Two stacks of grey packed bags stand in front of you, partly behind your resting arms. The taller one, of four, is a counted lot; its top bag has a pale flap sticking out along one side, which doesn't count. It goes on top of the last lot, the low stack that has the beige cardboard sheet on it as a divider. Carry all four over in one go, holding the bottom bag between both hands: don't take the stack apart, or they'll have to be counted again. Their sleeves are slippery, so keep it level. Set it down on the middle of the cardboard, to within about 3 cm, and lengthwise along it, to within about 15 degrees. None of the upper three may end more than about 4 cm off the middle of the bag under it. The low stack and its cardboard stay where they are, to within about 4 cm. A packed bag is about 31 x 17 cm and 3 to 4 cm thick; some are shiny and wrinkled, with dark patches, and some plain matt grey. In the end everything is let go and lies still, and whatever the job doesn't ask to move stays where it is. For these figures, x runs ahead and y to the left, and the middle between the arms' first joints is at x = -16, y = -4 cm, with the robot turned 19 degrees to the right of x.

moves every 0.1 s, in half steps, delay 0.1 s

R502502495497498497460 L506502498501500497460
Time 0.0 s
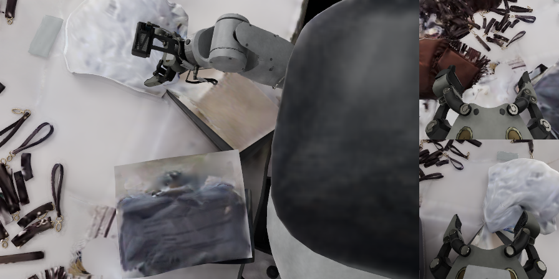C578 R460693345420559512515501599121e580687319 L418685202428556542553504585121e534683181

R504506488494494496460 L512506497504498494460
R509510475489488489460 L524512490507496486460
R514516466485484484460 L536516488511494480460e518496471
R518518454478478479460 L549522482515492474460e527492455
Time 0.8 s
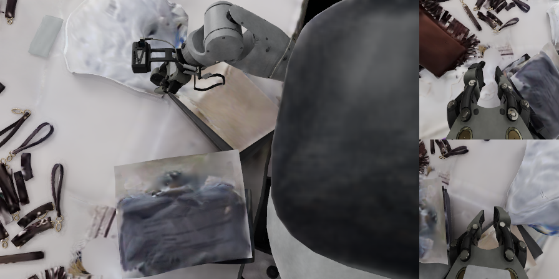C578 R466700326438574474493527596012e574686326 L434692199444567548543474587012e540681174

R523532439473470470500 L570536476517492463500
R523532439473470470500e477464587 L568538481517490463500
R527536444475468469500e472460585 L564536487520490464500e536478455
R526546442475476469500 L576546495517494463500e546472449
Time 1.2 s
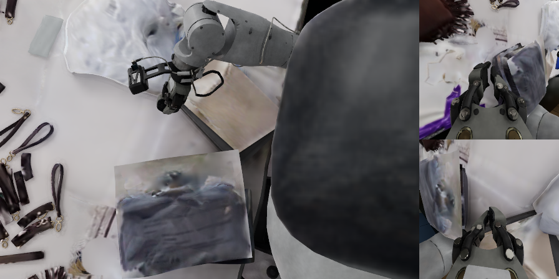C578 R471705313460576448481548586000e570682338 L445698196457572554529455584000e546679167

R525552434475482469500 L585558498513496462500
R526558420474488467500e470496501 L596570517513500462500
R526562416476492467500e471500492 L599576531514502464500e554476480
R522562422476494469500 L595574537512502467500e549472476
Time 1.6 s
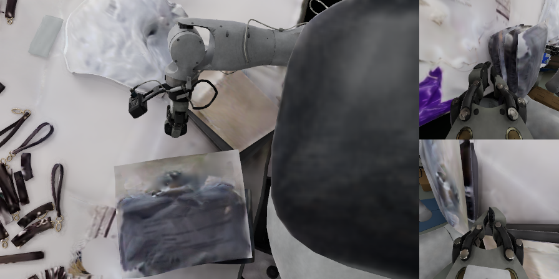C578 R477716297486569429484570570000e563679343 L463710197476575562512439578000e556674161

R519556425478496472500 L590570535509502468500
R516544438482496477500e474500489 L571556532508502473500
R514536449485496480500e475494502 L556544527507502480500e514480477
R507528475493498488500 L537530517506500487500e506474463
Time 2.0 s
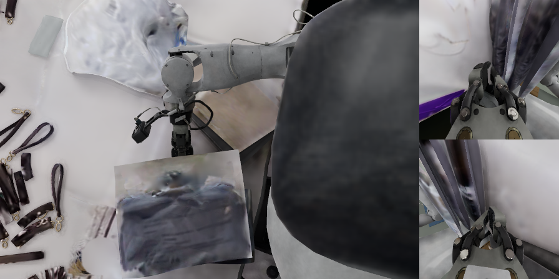C578 R481726283500559419496581559000e558680339 L479723204491573568500432574000e563671159

R505518485495498493500 L529522508502502488500
R502506488e491494510 L514512503
R500502494e494492513 L505504502e500492489
R500502504 Le501492491
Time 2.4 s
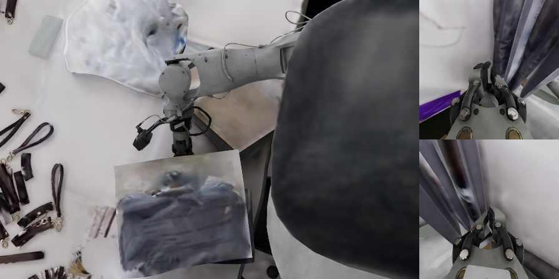C578 R482729280504555417499583555000e556679339 L483726206496572569497431572000e563668154

hold
hold
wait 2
R500504494 L502506506501498502500
R500508485497500499500 L503510512503498501500
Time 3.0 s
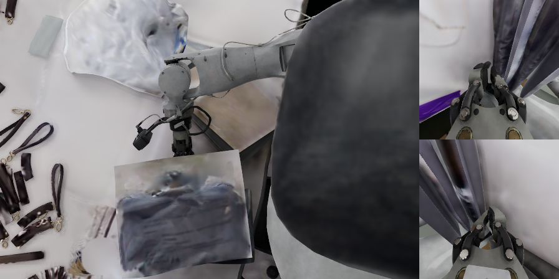C578 R482729280504556417499583556000e555679340 L483726206496572569497431572000e563667153

R500516463496498500500 L504522526506498500500e496490484
R498520447491494499500e474494495 L502532536511496500500e491492484
R499522440491494499500e468492496 L509536537511498500500
R500526452495494498500 L507534538510496498500
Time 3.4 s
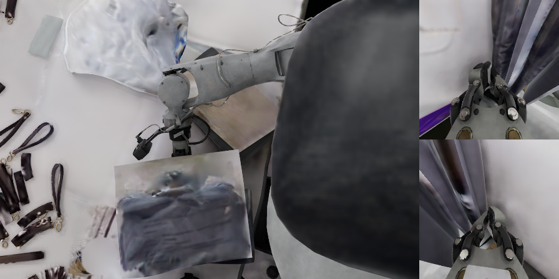C578 R481732272505552415498585552000e553679338 L483731211493569572496427569000e563667152

R501522461 L499526535506496500500
R501516465 L498520527
R501512480 L498514516e489500494
R501510491e491492510 L499510507e489496489
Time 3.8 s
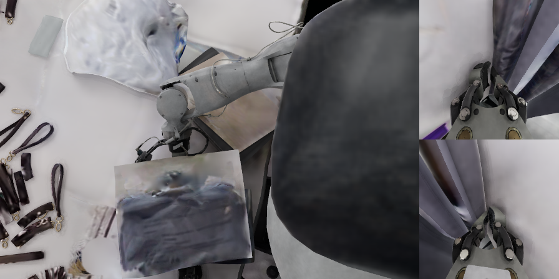C578 R481736266508551414498586551000e549679336 L484736217492566575494425566000e562669155

R500510496e489490515 L500510500
R502514504 L498508501
R502508504 L497506499
R502508504 L499504498
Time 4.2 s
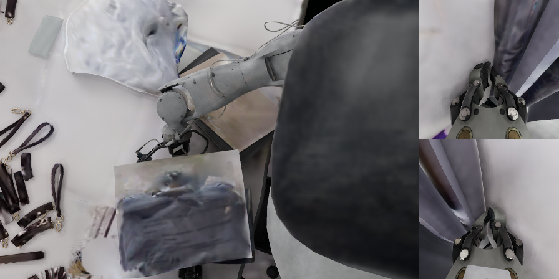C578 R481737265508550414497587550000e547678337 L484737218492566575494425565000e561669154

R503508501 L499504498
R503508501 L499504498
R503508501 L499504498
R503508501 L499504498
R503508501 L501504497
R503508501 L501504497
R504504498 L500500500
R503500492 L500498506
R505500485 L499498513
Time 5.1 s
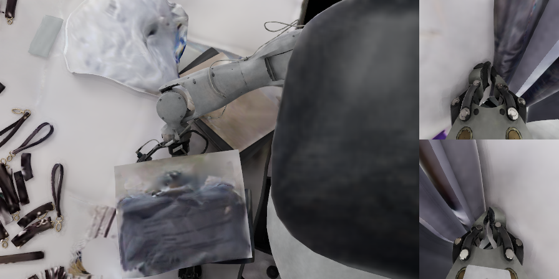C578 R481737265507550414498587550000e547678337 L483737218492566575494425566000e561669154

R503500481 L499498520
R503500481 L499498518
R504500483e496496506 L499498513
R505498485e496496506 L498498512
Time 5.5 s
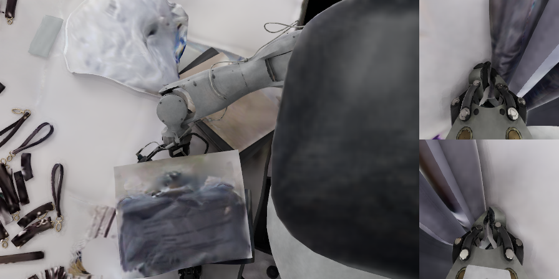C578 R481738263507551414498586551000e547678337 L483737220492566574494425566000e561669155

R506500489 L499498509
R509498490 L500498506
R507498491 L500498506
R507498491 L500498506
R507498491 L500498506
R508498488 L502498504
R508498488 L502498504
R508498488 L500498504
R508498488 L500498504
R506498489 L502498504
R508498488 L502498504
R508498488 L500498504
R506498489 L500498504
R506498489 L502498504
R508498488 L502498504
R508498488 L500498504
R508498488 L500498504
R508496484 L500496511
R508496477 L500496517
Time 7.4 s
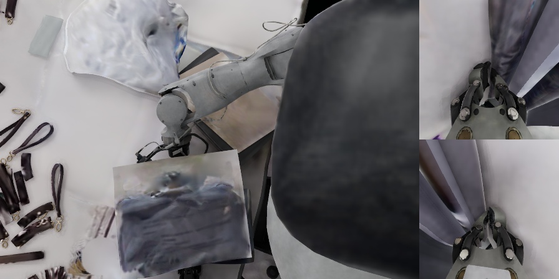C578 R481738263507551414498586551000e547677338 L483737220492567574494425566000e561669155

R508494473 L500494522
R509492470 L499492524
R511490468 L501492523
R512488465494496502500 L501490523
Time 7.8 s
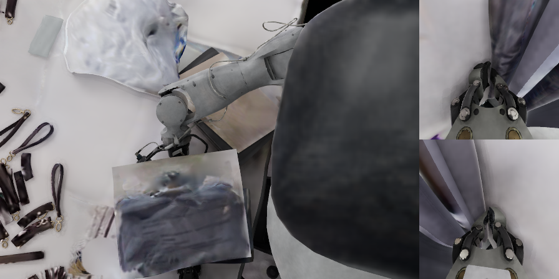C578 R480738263506553415499585553000e547677338 L483737220492568573494426567000e561669155

R512486465494496502500e496498502 L501488523
R514484464494496500500e494496502 L502486525
R514480466494494500500 L502484525
R514474466494494500500 L502478527505502502500
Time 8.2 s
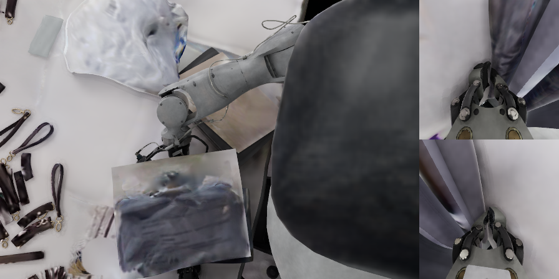C578 R480738263505554416499584554000e547676339 L483737220492568572493427568000e561669155

R514468464492494501500 L502472527505502502500
R511462463492494501500 L501466530507502501500
R510460461491494499500 L499460530510504503500
R508456460490494502500 L498456531510504504500
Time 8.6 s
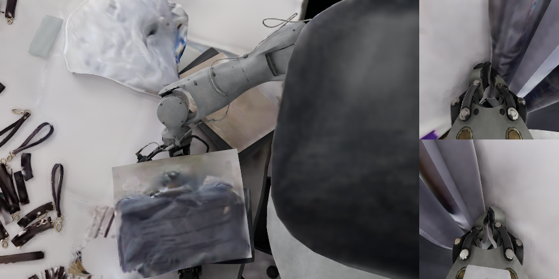C578 R481737263505555417500584555000e547676340 L483736220492570571492428569000e561669155

R508454462488494503500 L498454531510502504500
R510460461490494502500 L499462530510502503500
R510468461490494502500 L499470530510504503500
R510474461490494502500 L499474530510504503500
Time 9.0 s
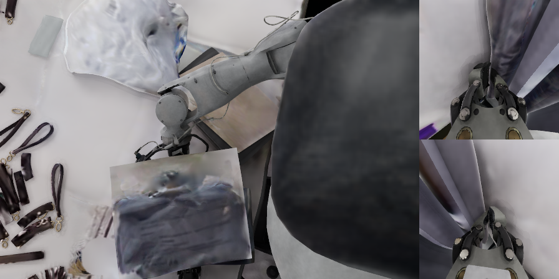C578 R480734263505555416500584555000e547675341 L483733220492570571492429570000e562669154

R511476463490494502500 L498474533510504504500
R511476463490494502500 L498474533512502504500
R511476463490494502500 L498474533512502504500
R510476461490494502500 L499474530510502503500
R510476461490494502500 L499474530510502503500
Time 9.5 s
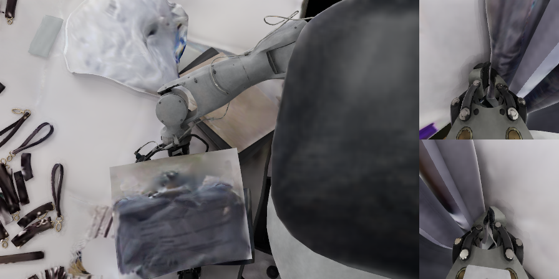C578 R480734263505555416500584555000e547675341 L483733220492570571492429570000e562669154

R510476461490494502500 L499474530512504502500
R510476461489494500500 L499474530512504504500
R510476461489494500500 L498474531510502504500
R510474461490494502500 L498476531510502503500
